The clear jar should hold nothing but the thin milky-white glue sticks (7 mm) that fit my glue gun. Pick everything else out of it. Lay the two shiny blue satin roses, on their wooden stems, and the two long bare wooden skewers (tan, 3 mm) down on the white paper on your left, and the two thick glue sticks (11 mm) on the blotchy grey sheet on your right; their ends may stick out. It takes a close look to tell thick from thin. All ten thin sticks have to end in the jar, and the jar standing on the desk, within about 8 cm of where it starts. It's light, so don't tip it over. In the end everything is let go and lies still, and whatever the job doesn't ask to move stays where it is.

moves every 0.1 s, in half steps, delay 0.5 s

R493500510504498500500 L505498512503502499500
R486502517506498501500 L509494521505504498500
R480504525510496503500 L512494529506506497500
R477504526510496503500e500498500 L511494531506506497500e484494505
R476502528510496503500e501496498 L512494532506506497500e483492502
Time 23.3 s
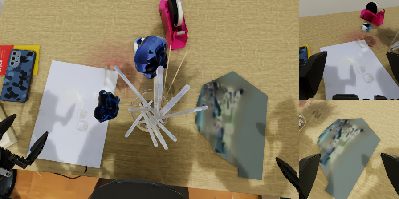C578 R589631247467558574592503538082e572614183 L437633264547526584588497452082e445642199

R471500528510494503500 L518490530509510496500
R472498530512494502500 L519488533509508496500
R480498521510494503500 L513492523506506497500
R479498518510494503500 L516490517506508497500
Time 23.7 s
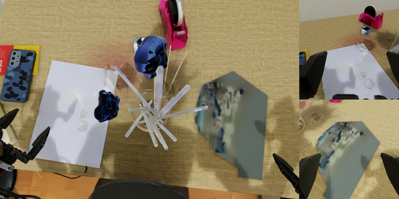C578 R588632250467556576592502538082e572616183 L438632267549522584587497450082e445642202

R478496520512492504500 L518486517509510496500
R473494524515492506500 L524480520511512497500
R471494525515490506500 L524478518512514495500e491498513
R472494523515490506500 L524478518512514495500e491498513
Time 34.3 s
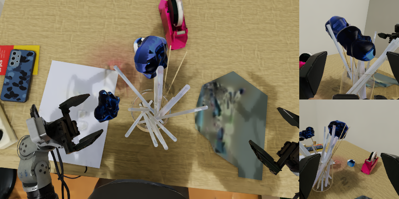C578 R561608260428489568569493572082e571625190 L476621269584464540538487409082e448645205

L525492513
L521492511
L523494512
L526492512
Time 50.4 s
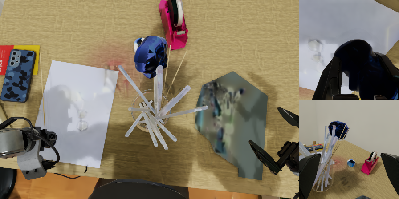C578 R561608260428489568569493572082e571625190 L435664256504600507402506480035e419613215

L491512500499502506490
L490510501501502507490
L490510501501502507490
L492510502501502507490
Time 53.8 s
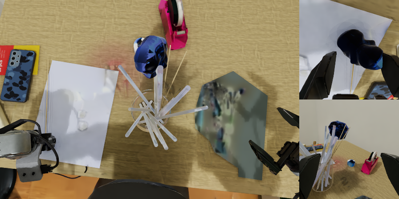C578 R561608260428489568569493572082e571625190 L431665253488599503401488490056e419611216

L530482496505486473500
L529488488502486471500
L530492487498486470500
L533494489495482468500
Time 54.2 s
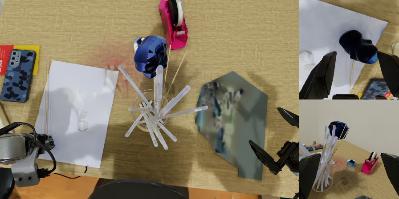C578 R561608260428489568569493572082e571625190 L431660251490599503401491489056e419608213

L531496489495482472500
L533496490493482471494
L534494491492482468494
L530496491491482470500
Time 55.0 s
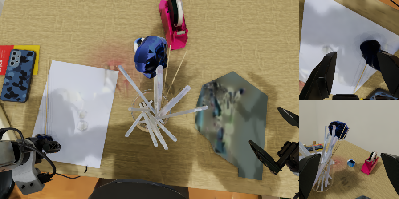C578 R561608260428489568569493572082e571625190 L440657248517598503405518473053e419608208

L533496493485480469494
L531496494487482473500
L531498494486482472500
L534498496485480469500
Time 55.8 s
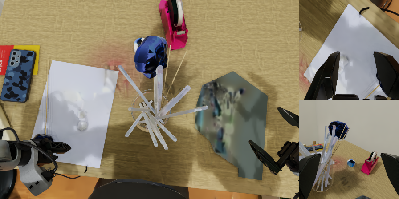C578 R561608260428489568569493572082e571625190 L449656246546589498422540452046e419608207

L528498504483484473500
L530498507480482469500
L525498504484484475500
L524498506482482474494
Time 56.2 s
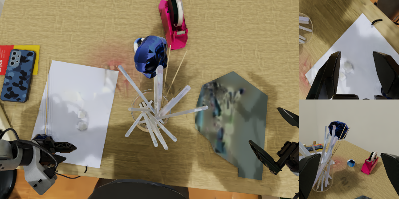C578 R561608260428489568569493572082e571625190 L454656246559581497433547442042e419608208

L527496510478482472494
L523496512482484474500
L521494511479486475500
L522490514479484475500
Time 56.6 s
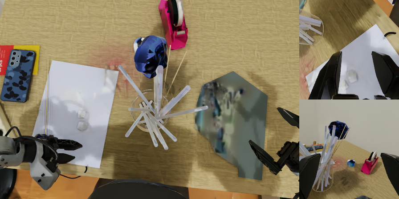C578 R561608260428489568569493572082e571625190 L459656247571570496446551433040e419609210

L522490514478486477500
L521490516477486479494
L519488519477486479494
L521484520476486478500
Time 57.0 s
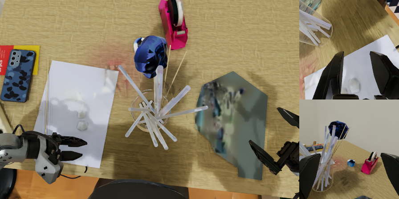C578 R561608260428489568569493572082e571625190 L463655249580560496458551424035e419611213

L518484521476486478500
L520482522476488478500
L519482524476488478500
L514488517482490483500
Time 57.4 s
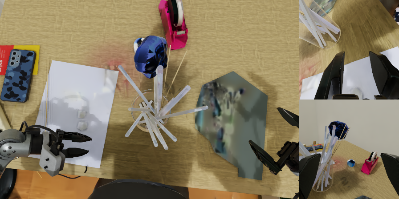C578 R561608260428489568569493572082e571625190 L467653252588547496472546416030e420613216

L511488517481490485493
L512484520481490485493
L516480525480490482500
L515482519482492483500
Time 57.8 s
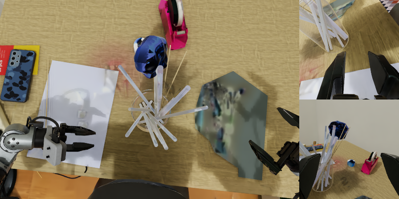C578 R561608260428489568569493572082e571625190 L470651255593537496481539410030e420615218

L516482520482492483500
L516480520482492483500
L519478524481492481500
L516480520483494482500
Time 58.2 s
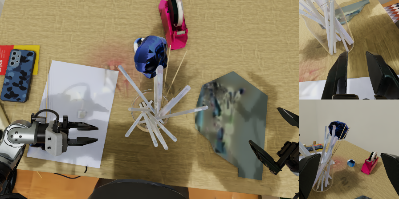C578 R561608260428489568569493572082e571625190 L473649259596528499490530405024e421617220

L515480522483494482494
L513480523480494482494
L514478525478492481500
L513480523482494483500
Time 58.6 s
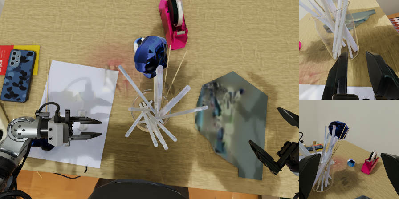C578 R561608260428489568569493572082e571625190 L475646262598520500496522403024e421619222

L513480523482494483500
L514478524483494482500
L515478526479494480500
L514480524483496482500
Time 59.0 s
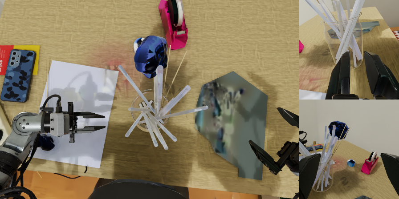C578 R561608260428489568569493572082e571625190 L478643266599511503501512401019e422621224

L512480525482496483500
L510482528482496483500
L511478531481496481500
L511482526483496482500
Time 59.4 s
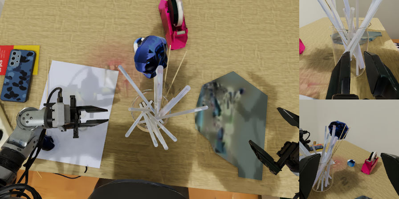C578 R561608260428489568569493572082e571625190 L480641270600502506506502400018e423622225

L512482525482498483500
L513482527483500482500
L512480532482500479500
L511482526483500482500
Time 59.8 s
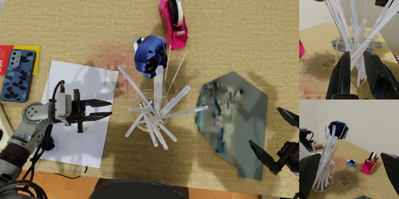C578 R561608260428489568569493572082e571625190 L482638274599493508507491401018e425624228

L510484524484502483500
L511484522486504483500
L511484522489504483500
L509486521490504485500
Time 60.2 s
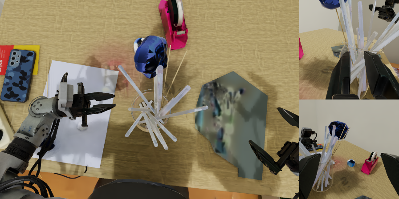C578 R561608260428489568569493572082e571625190 L485635279598484510507480402018e427627231

L508486518491504486500
L506488515493504487500
L507488513495504488500
L509488512497504489500
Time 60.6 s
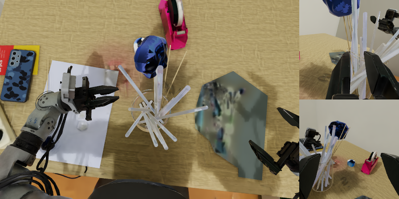C578 R561608260428489568569493572082e571625190 L487633283597476511504471404018e430629234

L509488512498504492500
L508488511498504492500
L508488511499504493500
L509488509500504491500
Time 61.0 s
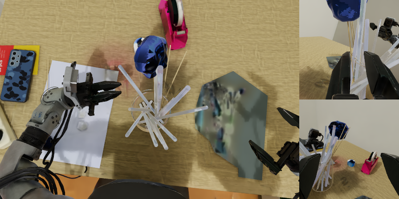C578 R561608260428489568569493572082e571625190 L488633285595470511500466406018e432631237

L509488509499504493500
L507490508499506493500
L507488508499506493500
L509488509499504490500
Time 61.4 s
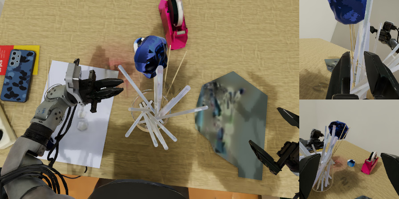C578 R561608260428489568569493572082e571625190 L489632287594467510497464407018e435632239

L509488509498504492500
L509488509500504491500
L508486511499504493500
L507488508499504493500
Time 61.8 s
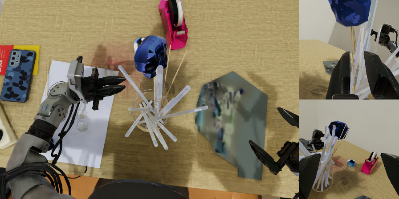C578 R561608260428489568569493572082e571625190 L491632288593465508494463407018e436632241

L504488505500504496500
L504490502
L504488502
L504488502
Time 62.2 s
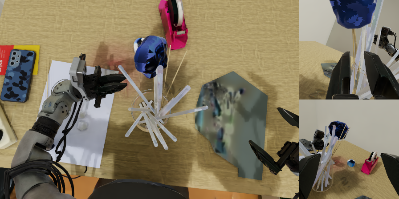C578 R561608260428489568569493572082e571625190 L492631290592462507491462408018e438633243

L504488502
L502490501
L502494501
hold
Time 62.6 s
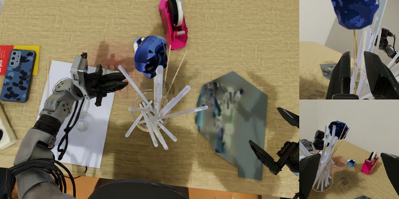C578 R561608260428489568569493572082e571625190 L492631290592461507490461409018e440633244

hold
hold
hold
L511496501
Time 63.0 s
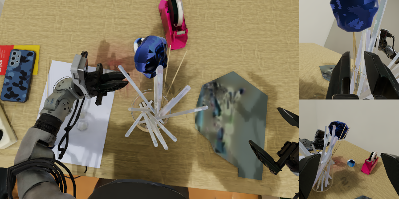C578 R561608260428489568569493572082e571625190 L493630291591460506489462408018e440633244

L522492501497500501500
L529490502
L531490501496502503500
L532490504495502502500
L530490503494500503500
L530490500
L530488500
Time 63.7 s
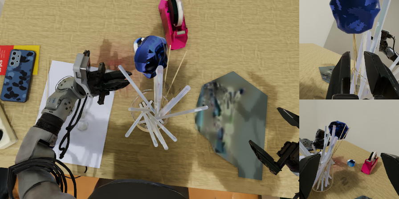C578 R561608260428489568569493572082e571625190 L495629291591460506489461409018e440633245

L521492500
L522490501
L526490503
L522492501
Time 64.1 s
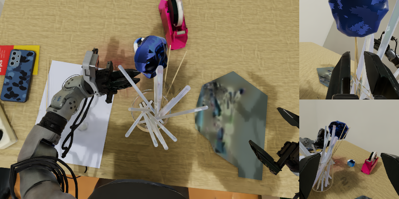C578 R561608260428489568569493572082e571625190 L500627291592461507489458410018e441633246

L522492501
L525492500
L522492498
L517496498
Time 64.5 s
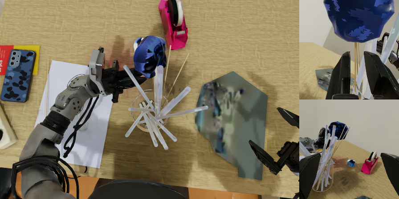C578 R561608260428489568569493572082e571625190 L504625292592461507489458410018e442633246

L514498499
L512498499504502502481
L505500498504502502481
L503502499504500502492
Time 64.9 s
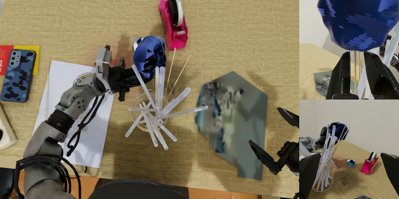C578 R561608260428489568569493572082e571625190 L508623292592460508489457410018e444633247

L500504500
L500504500
L500504500
L500504500
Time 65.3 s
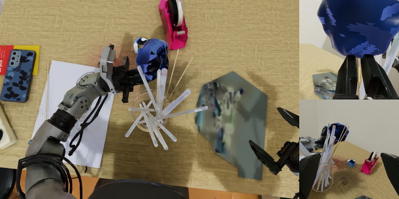C578 R561608260428489568569493572082e571625190 L510622292592460507488458410005e445633248

L500504500
L498494504500504500498
L493482508500508496498
L491472513499512493498
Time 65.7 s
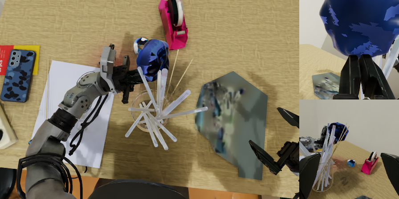C578 R561608260428489568569493572082e571625190 L510622292592460506488459410003e445633248

L490476510500508491498
L491472513499506490498
L491466513497506489498
L489460517497506489498
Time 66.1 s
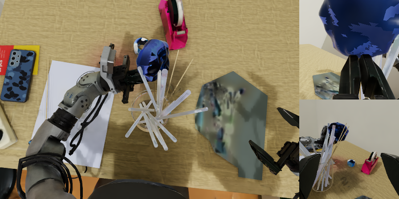C578 R561608260428489568569493572082e571625190 L510622292592461505487459409003e445633249

L489460517497508489498
L488460518499508488498
L490466515499506490498
L488466514498502492498
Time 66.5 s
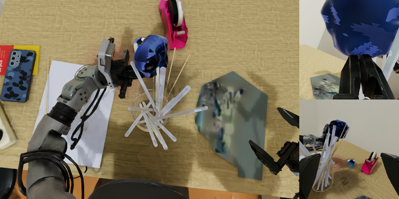C578 R561608260428489568569493572082e571625190 L509619294591459500483460410002e447631252

L487464516498500492498
L486458517498500492498
L486458517496500491498
L484456517498500492498
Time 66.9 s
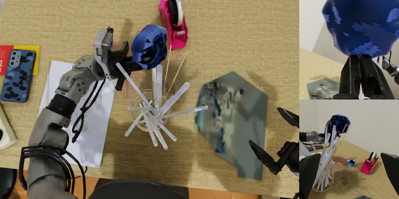C578 R561608260428489568569493572082e571625190 L508614296590456497477461411002e448628255

L484456517498500492498
L487460516498498492498
L489458512498498495498
L490456510
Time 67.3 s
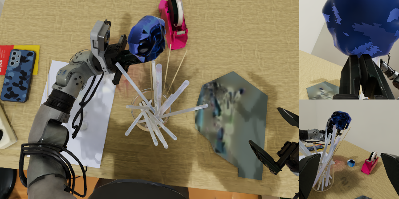C578 R561608260428489568569493572082e571625190 L507610299589454497476460411002e449626257

L491452509
L493452508500500496498
L493452510499498497498
L491452509
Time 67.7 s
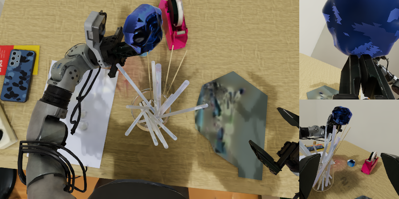C578 R561608260428489568569493572082e571625190 L505605302588453499477459412002e449623258

L492456507501498498498
L495466502
L495478502
L496482498501502494498
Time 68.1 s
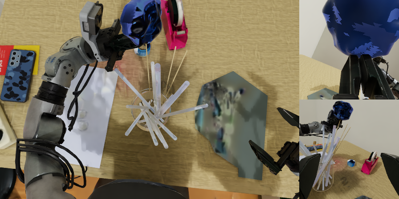C578 R561608260428489568569493572082e571625190 L504600303589454499478459411002e448620259

L497482496501502494498
L497482496501502494498
L497482496501502494498
L498486499
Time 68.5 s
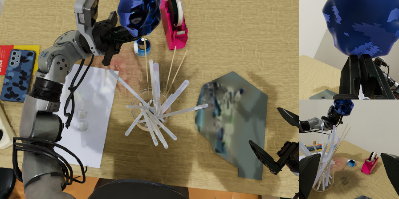C578 R561608260428489568569493572082e571625190 L503595304590456501481459411002e448618260

L498492499
hold
hold
hold
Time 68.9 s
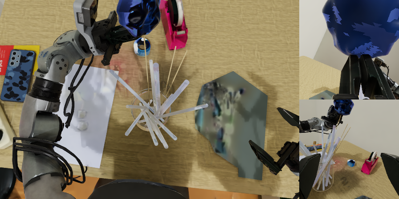C578 R561608260428489568569493572082e571625190 L503595304589454501480459411002e448618260

L503492506499498502498
L508484515498496504498
L512476520497494505498
L513478523496494507498
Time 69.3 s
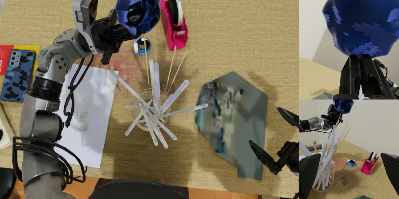C578 R561608260428489568569493572082e571625190 L503593304588453500479460411002e448617261

L513480523495494509498
L513482523497494510498
L515486522497494510498
L515492519497494510498
L507488517497492510498
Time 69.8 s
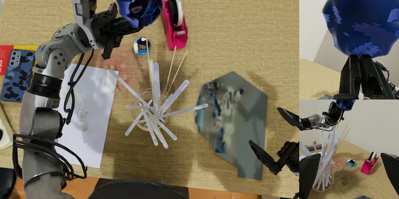C578 R561608260428489568569493572082e571625190 L504589306589454502481459411002e449614262

L498484517498490512498
L494478515497488514498
L491478516497488514498
L492478514497488514498
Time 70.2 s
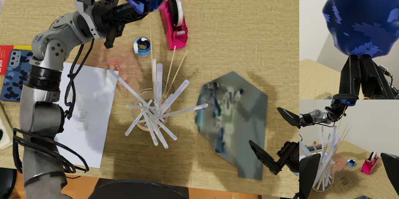C578 R561608260428489568569493572082e571625190 L506584310590457506485458411002e451609264

L495474513498490512498
L486480509496490512498
L483484502496492512498
L480484496494494511498
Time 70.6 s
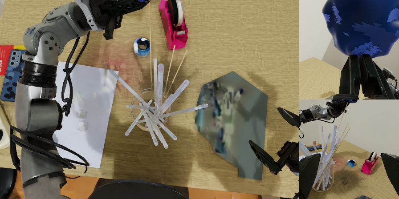C578 R561608260428489568569493572082e571625190 L505581312592463511493456411002e451606265

L483476489495498509498
L481476490495498509498
L481480490495498509498
L479482493493496508498
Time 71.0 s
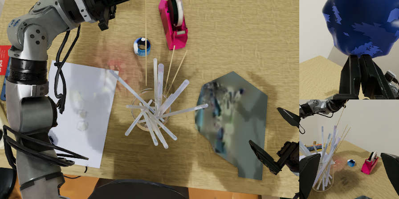C578 R561608260428489568569493572082e571625190 L503576314593468517501454411002e450601264

L482486495493496508498
L480486496495494509498
L475490496495492509498
L472492496494488511498
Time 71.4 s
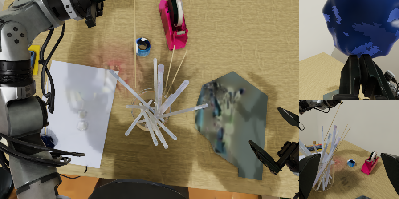C578 R561608260428489568569493572082e571625190 L498571312595474520506452412002e447597263

L473490495494490511498
L475484491497492510498
L473488495496490512498
L480502503494490511498
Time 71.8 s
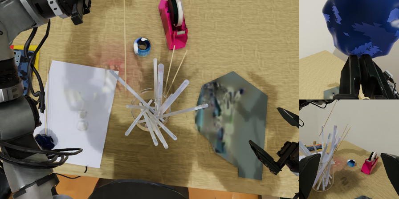C578 R561608260428489568569493572082e571625190 L495568311595478523510451414002e446594262

L481512510493488512498
L478518515493486512498
L470520518494482515498
L469522520494482515498
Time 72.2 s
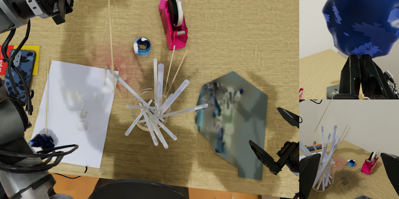C578 R561608260428489568569493572082e571625190 L490565309594483528516450415002e443591260

L475520516495484513498
L481524519495486513498
L484530521495486513498
L487536525492486514498
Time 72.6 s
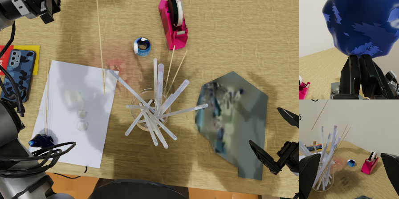C578 R561608260428489568569493572082e571625190 L486565310593489535524449417002e441588258

L484536525492484514498
L484536525492484514498
L486532522493488512498
L489534521493488512498
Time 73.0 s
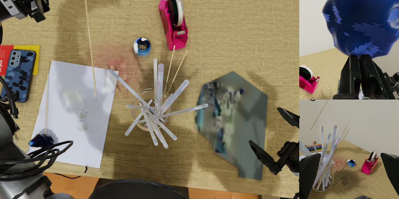C578 R561608260428489568569493572082e571625190 L481567312591495542534449421002e440588257

L490538522493488512498
L492538523492486511498
L491534520494488511498
L491532520493488510498
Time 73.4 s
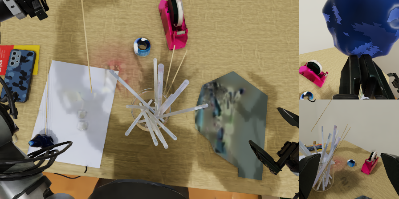C578 R561608260428489568569493572082e571625190 L479571315587501549543449425002e439588257

L494530519494490511498
L494532519493488510498
L492540519492488511498
L490540518492488511498
